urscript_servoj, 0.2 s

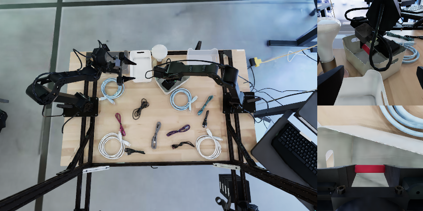R joints -16 125 94 -63 22 28, 180 -104 40, 33 -18 -93, -64 68 -36, 50. L joints 53 82 27 35 54 17, 175 144 163, -6 -97 -22, -100 7 -1, 80. Camera -164 16 924, 18 -1 -98, -2 -100 0
servoj([-0.2816, 2.1776, 1.6365, -1.1036, 0.3818, 0.4966]) # right
rq_move(97) # right
servoj([0.9244, 1.4266, 0.4709, 0.6026, 0.9421, 0.2987]) # left
rq_move(0) # left

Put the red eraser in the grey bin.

servoj([-0.2846, 2.1881, 1.6316, -1.0891, 0.3853, 0.4906]) # right
rq_move(226) # right
